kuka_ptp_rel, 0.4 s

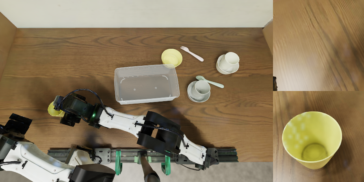R joints 70 134 100 1 -5 -4, 212 357 102, 19 80 -57, 97 -24 -1, 92. L joints 69 55 44 -36 2 1, 104 516 187, 25 62 -74, 93 -37 1, 92. Camera 63 32 788, 32 0 -95, 0 -100 0

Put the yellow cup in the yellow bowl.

R: PTP_REL {A1 0.17, A2 0.12, A3 0.31, A4 0.02, A5 0.31, A6 -0.11}
R: GRIP(92.5)
L: PTP_REL {A1 -0.09, A2 -0.12, A3 -0.51, A4 0.57, A5 0.12, A6 0.10}
L: GRIP(92.7)
